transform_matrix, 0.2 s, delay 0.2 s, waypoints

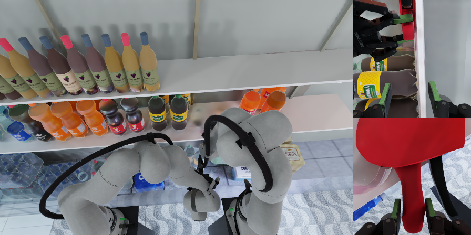R 420 -261 24, 20 -13 -97, -52 -85 1, 36. L 315 -167 23, 99 -17 0, 0 1 -100, 53. Camera -126 -9 1116, 57 -3 -82, -8 -100 -2
right matrix: 0.830 -0.521 0.201 0.420 -0.504 -0.854 -0.132 -0.261 0.240 0.009 -0.971 0.024; gripper: 0.036
left matrix: -0.172 0.002 0.985 0.315 -0.985 0.006 -0.172 -0.167 -0.006 -1.000 0.001 0.023; gripper: 0.053

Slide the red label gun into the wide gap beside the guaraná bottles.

right matrix: 0.830 -0.521 0.201 0.419 -0.504 -0.854 -0.132 -0.261 0.240 0.008 -0.971 0.024; gripper: 0.000
left matrix: -0.166 -0.010 0.986 0.314 -0.986 0.006 -0.165 -0.167 -0.004 -1.000 -0.011 0.022
